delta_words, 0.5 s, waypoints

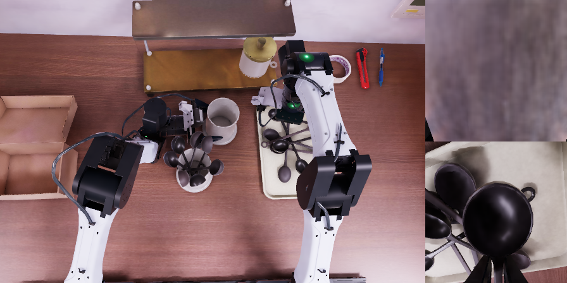R 257 775 310, 20 98 -7, 30 0 95, 12. L 56 815 302, 99 6 9, 9 0 -100, 84. Camera 864, 5 96 29, 100 -5 0

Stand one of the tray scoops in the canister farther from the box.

R left 71 up 111 near 11 tipaway 10 ccw 1 tipleft 32 close 12 L right 0 close 14
